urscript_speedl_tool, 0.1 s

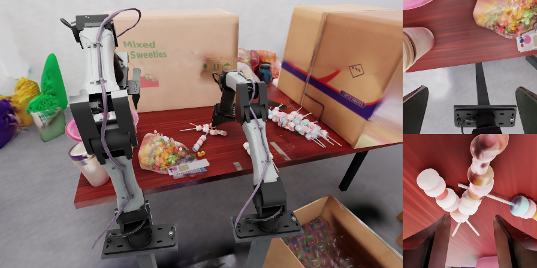R 63 573 909, -12 99 9, -9 8 -99, 43. L -252 328 623, -5 89 46, 99 1 10, 87. Camera 637, 0 58 82, 100 0 0

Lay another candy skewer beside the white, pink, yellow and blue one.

speedl(in_tool([0.012, 0.014, 0.080, -0.18, 0.04, 0.02]), a=5) # right
rq_move(126) # right
speedl(in_tool([0.000, 0.000, 0.000, 0.00, 0.00, 0.00]), a=5) # left
rq_move(0) # left
